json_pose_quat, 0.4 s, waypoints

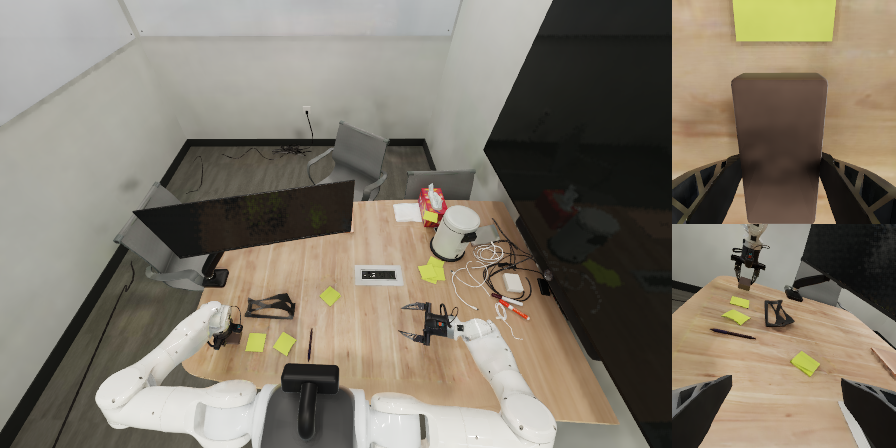R 341 -292 231, 24 90 -36, 94 -11 34, 79. L 298 434 60, 1 15 -99, -100 0 -1, 49. Camera -68 -68 1246, 65 4 -76, 6 -100 -1
{"right": {"position": [0.341, -0.292, 0.231], "rotation": [0.258, -0.550, -0.614, -0.504], "gripper": 0.079}, "left": {"position": [0.298, 0.434, 0.060], "rotation": [0.059, -0.707, 0.703, 0.050], "gripper": 0.049}}

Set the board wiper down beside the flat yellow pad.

{"right": {"gripper": 0.080}, "left": {"position": [0.295, 0.442, 0.055], "rotation": [0.064, -0.707, 0.702, 0.060], "gripper": 0.005}}
